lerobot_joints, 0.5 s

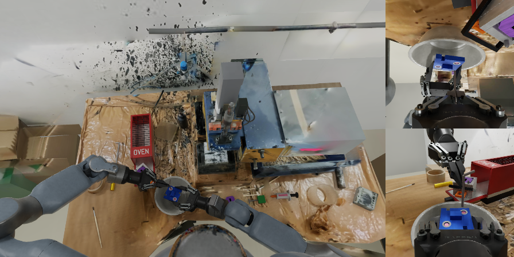R joints -57 47 -20 119 24 -17 -9, 326 86 71, 39 83 -40, 90 -43 -1, 60. L joints 144 26 -79 -97 119 24 -53, 348 105 132, -15 -89 -43, 99 -16 0, 4. Camera 48 24 1187, 47 -3 -88, -5 -100 1
{"right_j1.pos": -56.6, "right_j2.pos": 46.5, "right_j3.pos": -20.2, "right_j4.pos": 118.7, "right_j5.pos": 24.4, "right_j6.pos": -17.0, "right_j7.pos": -9.5, "right_grip.pos": 58, "left_j1.pos": 144.4, "left_j2.pos": 25.7, "left_j3.pos": -78.5, "left_j4.pos": -97.1, "left_j5.pos": 118.5, "left_j6.pos": 23.5, "left_j7.pos": -52.6, "left_grip.pos": 3}

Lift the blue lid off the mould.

{"right_j1.pos": -56.6, "right_j2.pos": 46.5, "right_j3.pos": -20.2, "right_j4.pos": 118.7, "right_j5.pos": 24.4, "right_j6.pos": -17.0, "right_j7.pos": -9.5, "right_grip.pos": 18, "left_j1.pos": 144.5, "left_j2.pos": 25.9, "left_j3.pos": -78.7, "left_j4.pos": -96.6, "left_j5.pos": 118.3, "left_j6.pos": 23.7, "left_j7.pos": -52.8, "left_grip.pos": 0}
